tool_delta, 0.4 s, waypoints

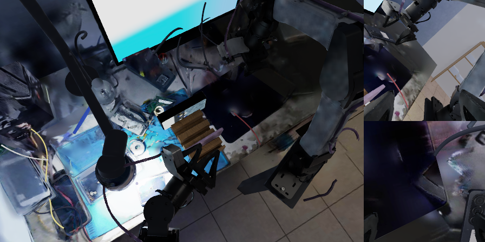R 193 665 450, -14 99 -4, -32 -1 95, 89. L 59 572 132, 61 -1 80, 54 -73 -42, 61. Camera 762, 0 94 35, 100 0 0

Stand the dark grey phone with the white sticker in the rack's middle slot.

R449556505502495503501 L495490501502500416499
